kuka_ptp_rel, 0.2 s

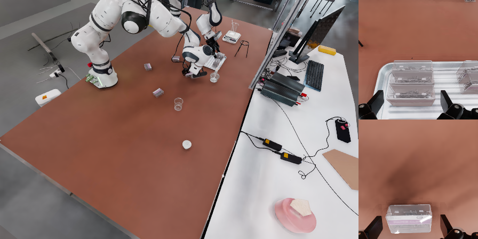R joints 9 47 24 -96 12 127 58, 485 -129 19, -39 30 -87, -63 -78 1, 89. L joints -41 36 15 -111 116 168 -142, 609 229 33, 69 -3 -73, -3 -100 0, 90. Camera 860 -1152 860, -22 55 -81, 89 46 7

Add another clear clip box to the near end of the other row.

R: PTP_REL {A1 -0.31, A2 -0.08, A3 0.18, A4 -0.25, A5 0.33, A6 0.17, A7 -0.22}
R: GRIP(49.7)
L: PTP_REL {A1 -0.66, A2 -3.15, A3 0.87, A4 -2.51, A5 -2.70, A6 0.38, A7 3.29}
L: GRIP(89.3)
